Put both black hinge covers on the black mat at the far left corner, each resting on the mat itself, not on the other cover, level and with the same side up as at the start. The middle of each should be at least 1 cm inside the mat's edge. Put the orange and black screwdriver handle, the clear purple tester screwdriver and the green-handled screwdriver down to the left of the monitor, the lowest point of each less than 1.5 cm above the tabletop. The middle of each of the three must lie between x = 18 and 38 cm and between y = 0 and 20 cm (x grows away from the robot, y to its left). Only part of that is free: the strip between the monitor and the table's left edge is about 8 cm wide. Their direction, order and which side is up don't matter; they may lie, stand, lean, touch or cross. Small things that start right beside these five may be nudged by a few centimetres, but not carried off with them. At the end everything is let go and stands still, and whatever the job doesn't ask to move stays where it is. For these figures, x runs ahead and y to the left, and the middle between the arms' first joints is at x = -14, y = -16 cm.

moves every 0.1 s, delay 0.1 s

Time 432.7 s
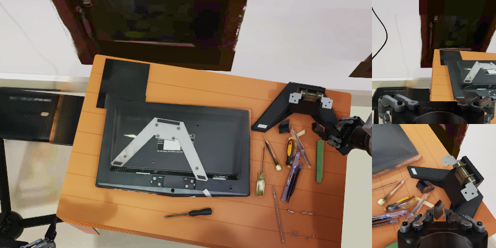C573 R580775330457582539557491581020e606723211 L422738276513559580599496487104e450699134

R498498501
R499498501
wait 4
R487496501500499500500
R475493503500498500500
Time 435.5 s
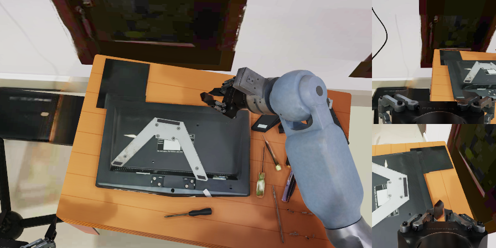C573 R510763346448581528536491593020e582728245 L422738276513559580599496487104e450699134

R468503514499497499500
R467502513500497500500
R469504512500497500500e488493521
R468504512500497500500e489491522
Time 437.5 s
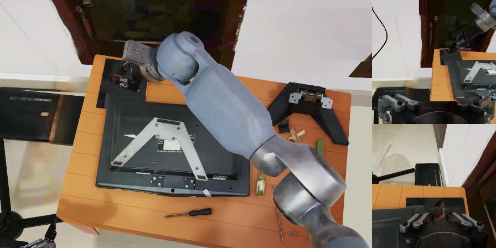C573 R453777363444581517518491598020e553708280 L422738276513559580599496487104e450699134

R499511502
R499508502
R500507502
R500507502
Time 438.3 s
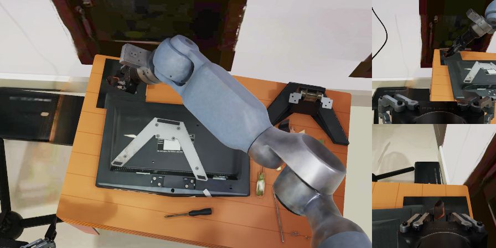C573 R452783364445582517518491598021e553704284 L422738276513559580599496487104e450699134

R501500502500500500506
R502501501
R502501501
hold
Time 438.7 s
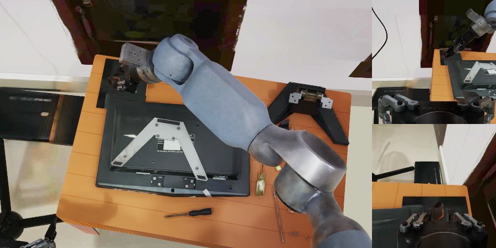C573 R452782364445582517517491598029e553703285 L422738276513559580599496487104e450699134

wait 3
R504495499
R507490497
R518477493500501500510
R525465489500501501510
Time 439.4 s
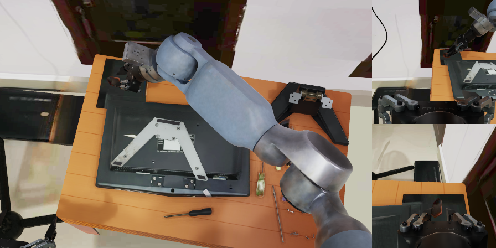C573 R455780364446582517518492598030e558703285 L422738276513559580599496487104e450699134

R527468488501506502507e546507491
R523478486501511502500e565458520
R524489481500511501500
R539492483500515498500e562435525
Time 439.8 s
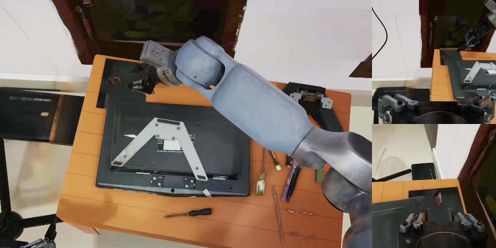C573 R463769360444580522528493596038e577700285 L422738276513559580599496487104e450699134

R551497481499518497500e558448511
R550500475498518497500e550466499
R540497475499516499500e538485490
R528493478500513501500
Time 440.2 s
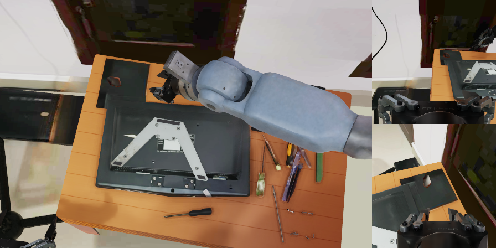C573 R481767356453581535551493586038e596685289 L422738276513559580599496487104e450699134

R525494480499512501500
R527495480499513501500
R528495481499513501500e523496486
R528497480499512502500e523490488
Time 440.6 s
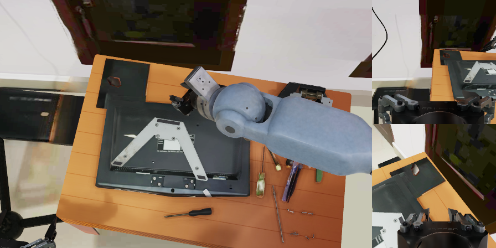C573 R495765350461581543568494573038e607687282 L422738276513559580599496487104e450699134

R528495484500511501500
R528498483499512501500
R527499482499512501500
R529500482499513501500e517491489
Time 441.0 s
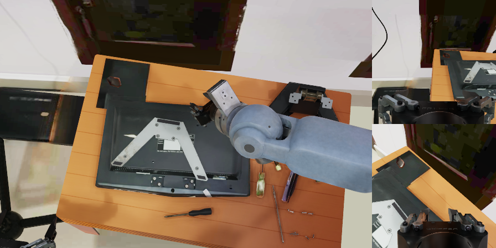C573 R508764345469581550581495559038e616685277 L422738276513559580599496487104e450699134

R529499483499513501500e516490490
R530499484500512500500
R529501483500513501500
R528503482499513502500
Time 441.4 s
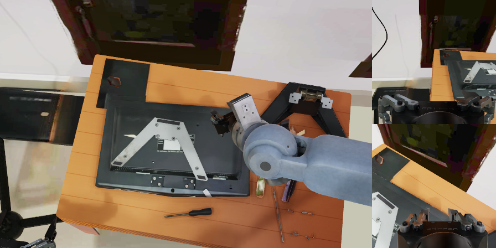C573 R522764339479581555591496541038e622683271 L422738276513559580599496487104e450699134

R529502483499513501500
R530502483499513501500
R528502483499514502500
R530503483499514501500
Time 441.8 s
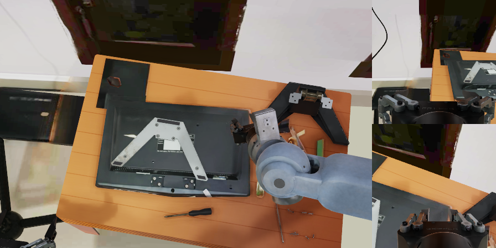C573 R535764334489581558598498522038e628683265 L422738276513559580599496487104e450699134

R529504483499513501500
R530504483499514501500
R530504484499514501500e508503482
R516503490499508501500e505504487
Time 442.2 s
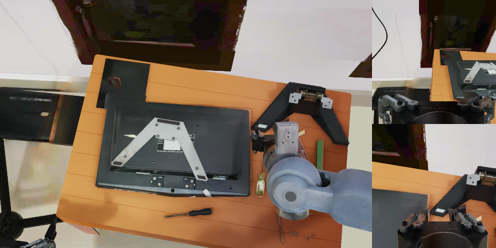C573 R548766328500581558600499501038e632682259 L422738276513559580599496487104e450699134

R515504492499507500500
R518505493499510501500
R519506492499510501500
R511504496500506500500
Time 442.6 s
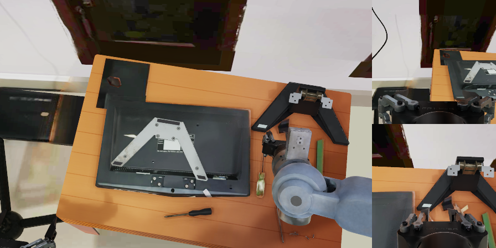C573 R556768325507582557599500487038e634683255 L422738276513559580599496487104e450699134

R507506500
R505508503
R506509502
R506508501499501500500
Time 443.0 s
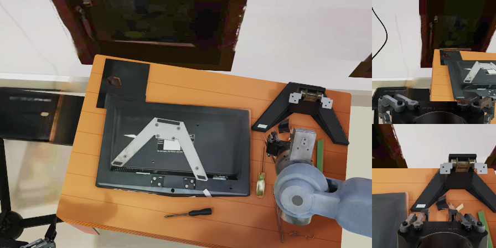C573 R558770326509582557599501484038e634683254 L422738276513559580599496487104e450699134

R505507501
R504506501
R504506501
R504506501500501499500
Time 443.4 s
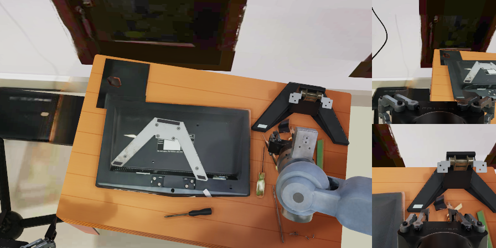C573 R560772327509582556599501483038e634683254 L422738276513559580599496487104e450699134

R504505501
R501503499
R500502499
R499501498
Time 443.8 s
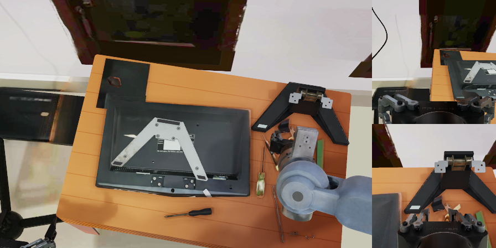C573 R561773327510582557598500482038e634684254 L422738276513559580599496487104e450699134

R500501498
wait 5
R500506505500494500500
R501511509500487501500
R507515512500492500500
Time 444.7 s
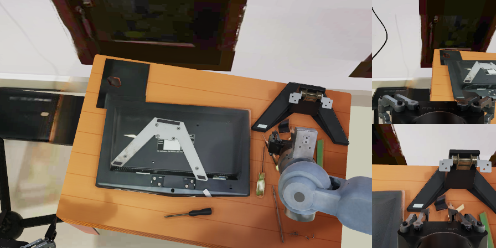C573 R560775328505582557599501490038e634683254 L422738276513559580599496487104e450699134

R507517513
R501514511
R502511508
R501506504500500499494
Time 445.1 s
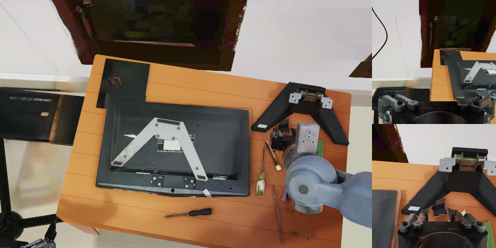C573 R561781332503582557600501494038e635683254 L422738276513559580599496487104e450699134

R500502501500500499494
R499501500500500500489
R499501501500500500491
R499500501499500500492
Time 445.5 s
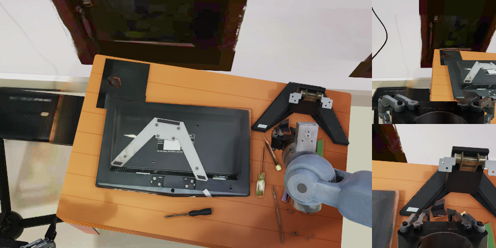C573 R562782333504582558600500494033e634683254 L422738276513559580599496487104e450699134

R499500500499500500494
R499500500500500500494
R499496500500500500504
R500492500
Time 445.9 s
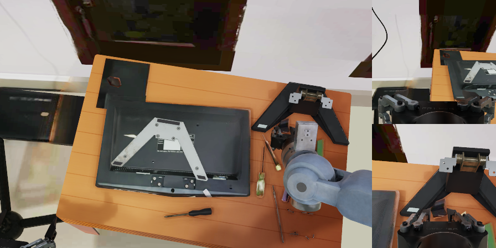C573 R561782333504582557600500494033e634683254 L422738276513559580599496487104e450699134

R500477501
R501466502
R498475503e505495493
R498490502e502501494
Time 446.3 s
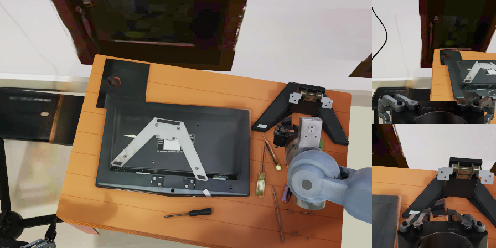C573 R562774333504582557600500494033e636680254 L422738276513559580599496487104e450699134

hold
hold
hold
R499494497500498500500
R498490494500496500500
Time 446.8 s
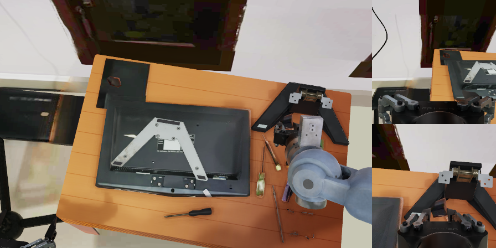C573 R561772333503582557600500494033e636681252 L422738276513559580599496487104e450699134

R487484495500493500500
R476480497501491500500
R468483503501489501500
R465489507500486501500
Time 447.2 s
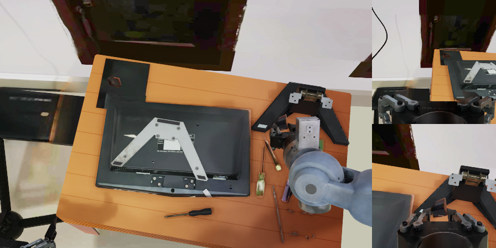C573 R555767330497582557600500505033e637679253 L422738276513559580599496487104e450699134

R466493512500486500500
R468496514501488500500e489512511
R468496514501488500500e488512512
R469498513500490500500
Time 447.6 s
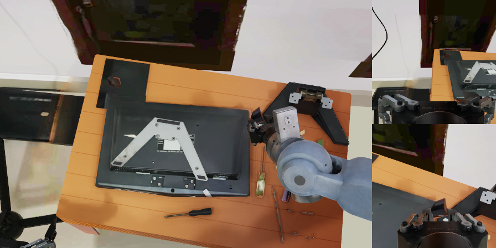C573 R540764334485582555597500525033e633682258 L422738276513559580599496487104e450699134

R469498517500491500500
R469499516500490500500
R471499516501491500500
R470500516500491500500
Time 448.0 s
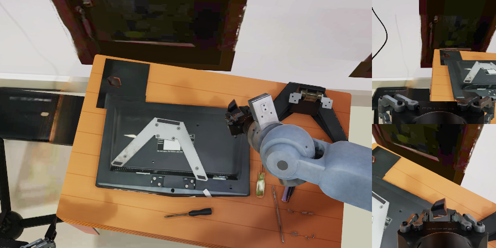C573 R526763339477582552592500540033e626685265 L422738276513559580599496487104e450699134

R469501515500491500500e483495526
R470500517501491500500e482490528
R470500517501490499500
R471500517500490499500
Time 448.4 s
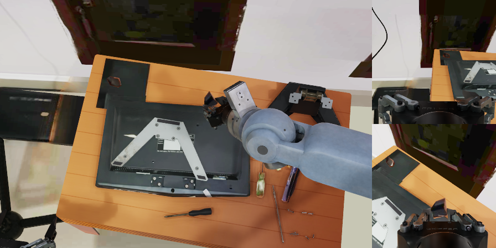C573 R512764344469582549585501553033e618684274 L422738276513559580599496487104e450699134

R470501516500491500500
R471501517501491499500e478486526
R471502514500491499500e477482528
R471500517501492499500
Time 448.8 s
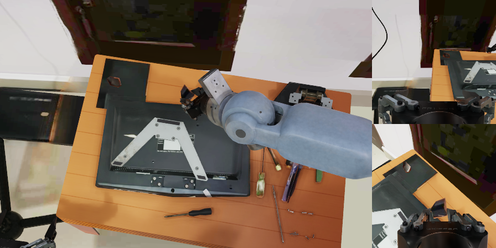C573 R498764348462582543576501565033e609682283 L422738276513559580599496487104e450699134

R471502517501493499500
R470503514500493500500
R471503515500492500500e472483522
R471504515500492499500e469479523
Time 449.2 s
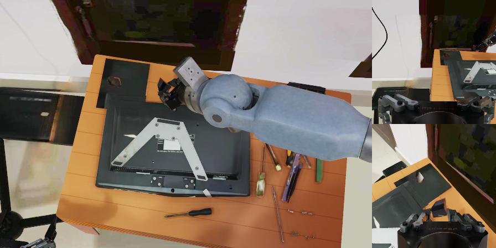C573 R484765353457582538568501573033e598680291 L422738276513559580599496487104e450699134

R472502517501492498500
R475511516501493499500
R481519514500495499500
R492516510e480489509
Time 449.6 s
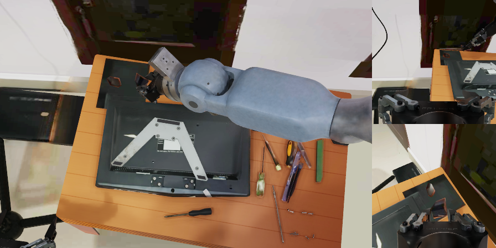C573 R471768357453582533558501581033e586675298 L422738276513559580599496487104e450699134

R496514508e485489508
R498514509
R497516505
R497514504
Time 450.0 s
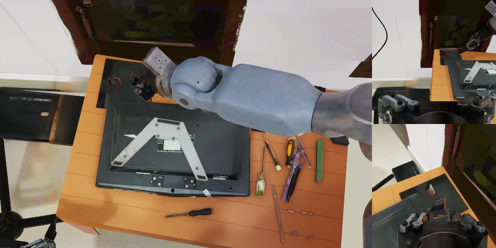C573 R468774360453582533558500582033e578674300 L422738276513559580599496487104e450699134

R498511504
R498509503e492495503
R499508502e492494504
R500503503
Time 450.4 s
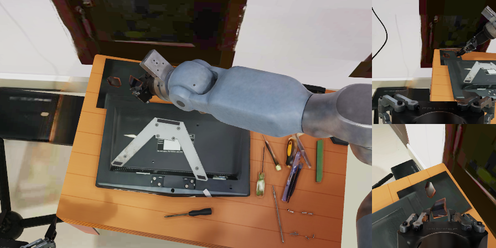C573 R466779360453582532558501582033e575675300 L422738276513559580599496487104e450699134

R501502503
R499503503
R498505502
R499506501
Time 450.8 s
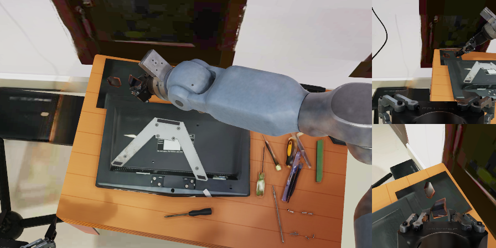C573 R466780361454582533558500582033e573675300 L422738276513559580599496487104e450699134

R501504501500500500514
R500502501501500500509
R501501501501500500506e498495502
Re498495502
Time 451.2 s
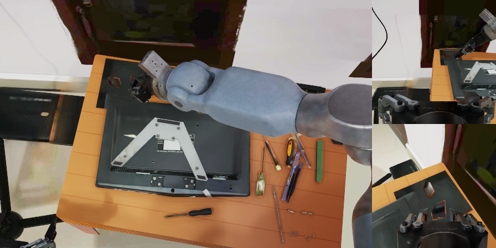C573 R466781361453582533558500581041e572675300 L422738276513559580599496487104e450699134

hold
hold
hold
hold
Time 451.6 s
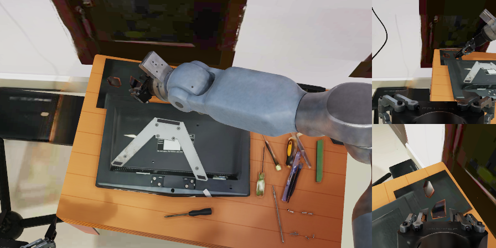C573 R466781361454582533558500582041e573674300 L422738276513559580599496487104e450699134

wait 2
R503494497
R506489495
R517476490499501500494
R525464484499502500494
R528470483498506500490
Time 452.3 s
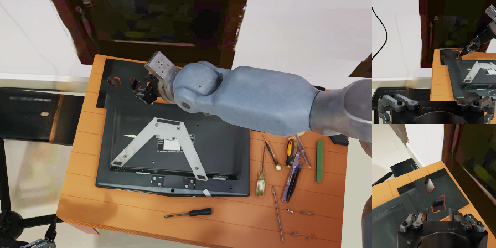C573 R471775358454583533559500581038e579670300 L422738276513559580599496487104e450699134

R527483481496509500493
R528491480496509499500e524488494
R530492483496510498500e521487495
R531492484496511498500
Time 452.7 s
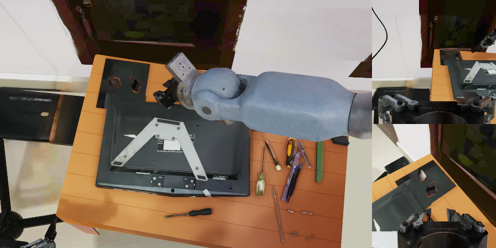C573 R484768352460585535570503572031e592665298 L422738276513559580599496487104e450699134

R531494484495511499500
R530494484496511499500
R530494485496511498500
R529495483496510499500e519490491
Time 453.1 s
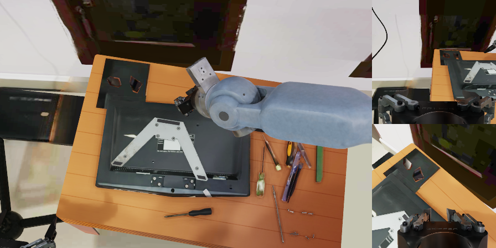C573 R498766346469588535581505558031e601663295 L422738276513559580599496487104e450699134

R531495485496510499500e519490490
R534497485496510498500
R532497485496511499500
R531497485496511499500
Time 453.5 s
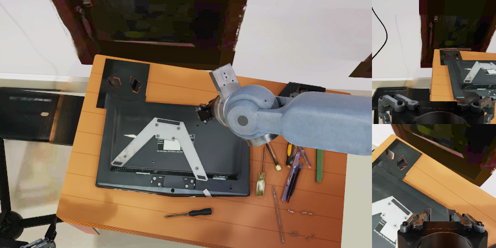C573 R512764340477591534589506545031e610660291 L422738276513559580599496487104e450699134

R531498485496511499500
R531498485496510499500
R532499485496510498500
R532499486497511498500
